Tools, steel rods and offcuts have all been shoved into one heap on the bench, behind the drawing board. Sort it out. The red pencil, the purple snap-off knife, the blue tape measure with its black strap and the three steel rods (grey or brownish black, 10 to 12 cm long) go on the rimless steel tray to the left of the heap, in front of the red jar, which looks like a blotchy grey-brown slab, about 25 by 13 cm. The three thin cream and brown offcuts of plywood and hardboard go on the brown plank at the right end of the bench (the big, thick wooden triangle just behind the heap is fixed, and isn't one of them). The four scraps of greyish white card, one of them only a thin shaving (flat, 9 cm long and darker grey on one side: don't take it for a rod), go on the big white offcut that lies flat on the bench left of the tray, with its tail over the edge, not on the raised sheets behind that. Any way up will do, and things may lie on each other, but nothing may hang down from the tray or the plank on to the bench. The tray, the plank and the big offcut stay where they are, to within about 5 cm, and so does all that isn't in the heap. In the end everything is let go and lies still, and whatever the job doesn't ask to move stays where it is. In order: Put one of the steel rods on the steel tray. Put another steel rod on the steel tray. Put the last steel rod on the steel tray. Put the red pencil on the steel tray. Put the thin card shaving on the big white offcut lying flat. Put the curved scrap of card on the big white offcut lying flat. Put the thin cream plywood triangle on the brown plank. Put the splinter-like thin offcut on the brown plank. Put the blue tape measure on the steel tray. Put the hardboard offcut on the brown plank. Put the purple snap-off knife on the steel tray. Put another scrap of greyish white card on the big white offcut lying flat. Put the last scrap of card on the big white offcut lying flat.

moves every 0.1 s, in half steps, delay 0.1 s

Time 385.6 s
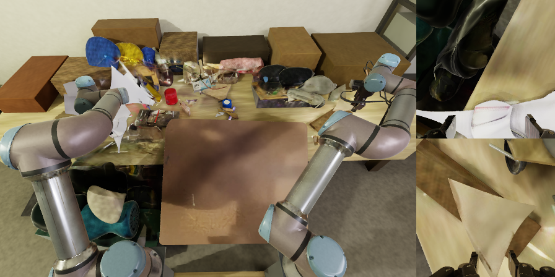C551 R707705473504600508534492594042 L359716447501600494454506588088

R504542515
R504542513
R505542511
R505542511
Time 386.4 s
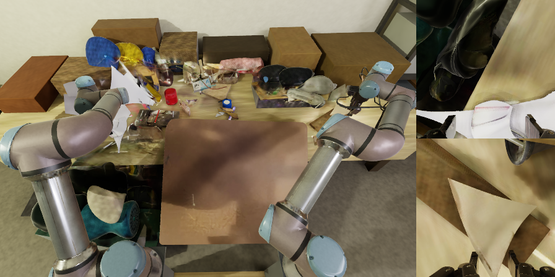C551 R708716476504600508534492594042 L359716447501600494454506588088

R499532506
R499522504
R497518504
R498512502500500500514
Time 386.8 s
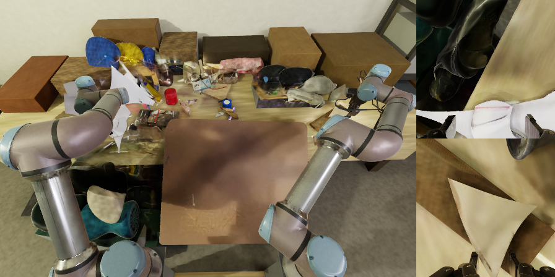C551 R709720476504600508534491594042 L359716447501600494454506588088

R498508502500500500511
R498504502500500500511
R498502502500500500511
R498500502500500500510
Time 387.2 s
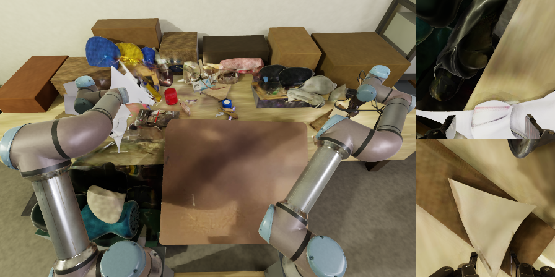C551 R709721476504600508534491594048 L359716447501600494454506588088

hold
hold
hold
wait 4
R498488498500500500536
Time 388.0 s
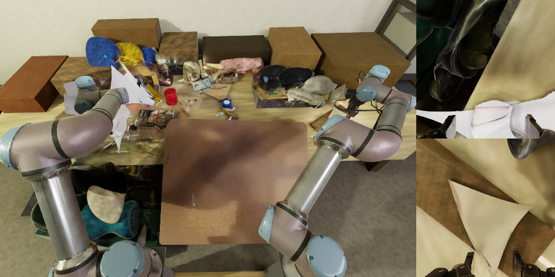C551 R708721477504600508534491594053 L359716447501600494454506588088

R499478496500500500535
R497466494500500500536
R497454492500500500535
R495448491500500500522
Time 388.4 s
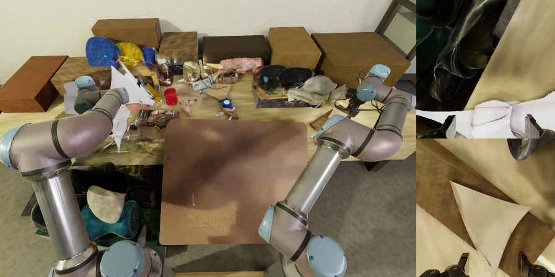C551 R708720476504600508534492594065 L359716447501600494454506588088

R495448491500500500508
R495448489
R494448487
R492448485
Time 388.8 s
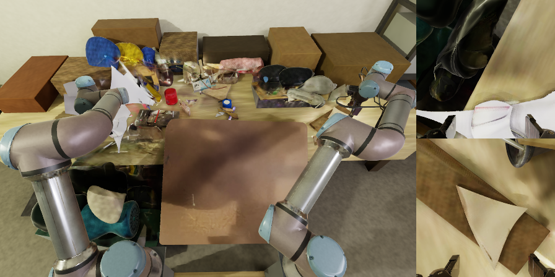C551 R707714475504600507534492594088 L359716447501600494454506588088

R492450483
R493450481
R493450481
R494460485
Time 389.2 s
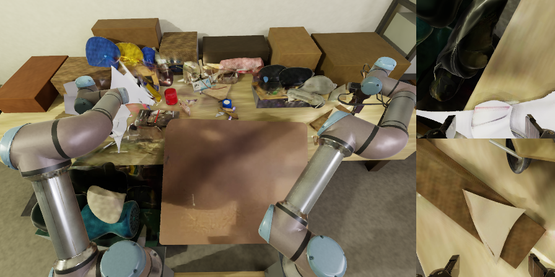C551 R706709474504600507534492594088 L359716447501600494454506588088

R494460485
R494458485
R494456483
R493452481
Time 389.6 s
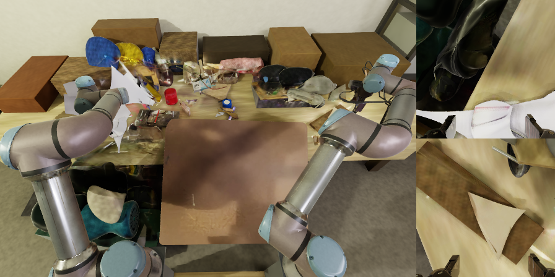C551 R705704472504600507534492594088 L359716447501600494454506588088

R493450481
R493450481
R494460485
R494460485
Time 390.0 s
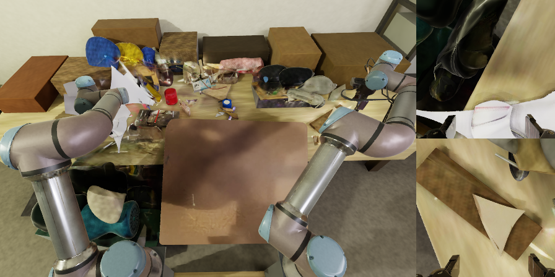C551 R704699470504600507534492594088 L359716447501600494454506588088

R494460485
R494456483
R492454483
R493452481
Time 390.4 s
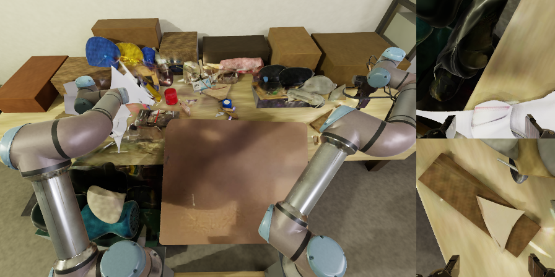C551 R703694469504600507534492594088 L359716447501600494454506588088

R493450481
R494460485
R495470489
R499482492
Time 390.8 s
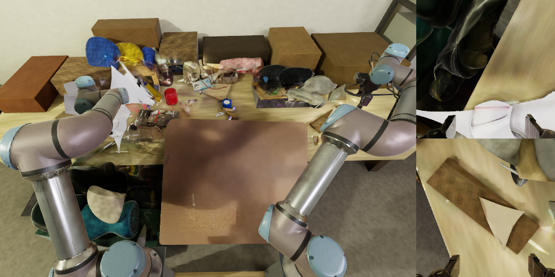C551 R702689467504600507534492594088 L359716447501600494454506588088

R501488494
R501494496
hold
hold
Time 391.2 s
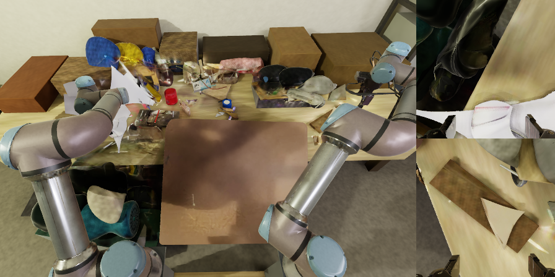C551 R702688466504600508534492594088 L359716447501600494454506588088

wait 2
R470504510501494504500
R384510535502480516500
R259518562506458533500
R270516557504462531500
R164518563506444545500
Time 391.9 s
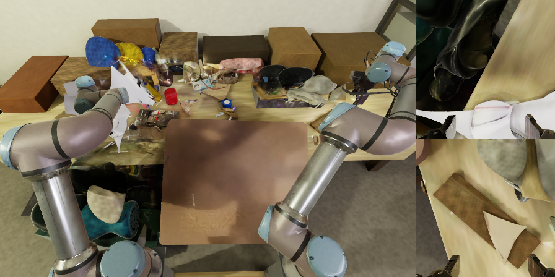C551 R690689469497600509527492596088 L359716447501600494454506588088

R236512542505456535500
R298508529504468527500
R219506520505456539500
R278504512504466531500
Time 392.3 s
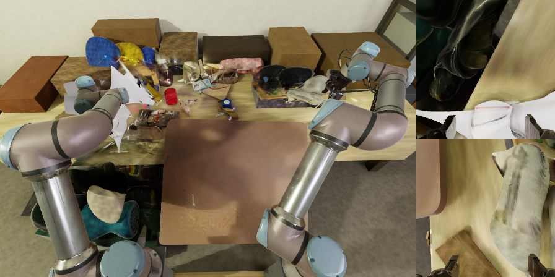C551 R661690475482598509512493599088 L359716447501600494454506588088

R173500502506450545500
R238498496505462537500
R180492478506454545500
R257492479503466535500
